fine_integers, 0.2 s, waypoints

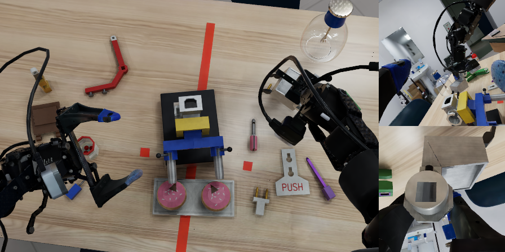R 436 -216 88, 54 -4 -84, 42 88 23, 18. L 235 92 250, 23 -91 35, -71 -40 -57, 91. Camera 60 -25 895, 32 4 -95, 12 -99 0
43551,-21607,8817,6531,24962,1342,1769,23528,9155,24967,8418,-12852,20958,9104

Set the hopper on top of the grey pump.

43023,-19576,10195,6640,25721,3000,348,23939,8582,25763,9165,-10671,20898,9088
